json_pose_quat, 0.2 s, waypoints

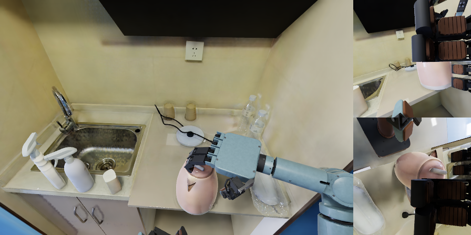R 325 -103 246, 6 -5 -100, -78 -62 -2, 94, tips -76 -58 118, -100 -163 117, -78 -179 112, -14 -81 61, 6 -92 53. L 225 60 111, 97 15 -17, 17 -98 8, 93, tips -76 63 115, -96 168 113, -72 181 110, -12 82 60, 8 92 53. Base. Camera 57 1 686, 78 0 -63, 0 -100 0
{"right": {"position": [0.325, -0.103, 0.246], "rotation": [0.007, 0.900, -0.433, 0.038], "gripper": 0.094, "thumb": [-0.076, -0.058, 0.118], "index": [-0.100, -0.163, 0.117], "middle": [-0.078, -0.179, 0.112], "ring": [-0.014, -0.081, 0.061], "little": [0.006, -0.092, 0.053]}, "left": {"position": [0.225, 0.060, 0.111], "rotation": [0.024, -0.759, -0.092, -0.645], "gripper": 0.093, "thumb": [-0.076, 0.063, 0.115], "index": [-0.096, 0.168, 0.113], "middle": [-0.072, 0.181, 0.110], "ring": [-0.012, 0.082, 0.060], "little": [0.008, 0.092, 0.053]}, "base": [0.000, 0.000, 0.000]}

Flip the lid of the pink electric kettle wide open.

{"right": {"position": [0.310, -0.094, 0.233], "rotation": [0.006, 0.898, -0.439, 0.036], "gripper": 0.093, "thumb": [-0.076, -0.059, 0.118], "middle": [-0.079, -0.180, 0.112], "ring": [-0.014, -0.081, 0.060]}, "left": {"rotation": [0.023, -0.760, -0.094, -0.643], "gripper": 0.096, "thumb": [-0.075, 0.064, 0.114], "index": [-0.095, 0.167, 0.113], "middle": [-0.071, 0.179, 0.110], "ring": [-0.012, 0.082, 0.061]}, "base": [0.000, 0.000, -0.001]}
